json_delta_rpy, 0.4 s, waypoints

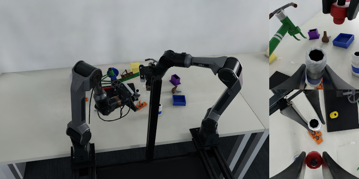R 214 -47 207, 29 27 -92, 96 -10 28, 21. L 239 9 140, 57 -78 -25, -81 -49 -32, 23. Camera -688 184 1000, 74 -13 -66, -16 -99 2

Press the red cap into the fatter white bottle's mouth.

{"right": {"position": {"x": -3.3, "y": -59.6, "z": -68.2}, "rotation": {"roll": 1.7, "pitch": 13.5, "yaw": -7.3}, "grip": 0.00}, "left": {"rotation": {"roll": 0.0, "pitch": 0.0, "yaw": 0.1}, "grip": 0.00}}
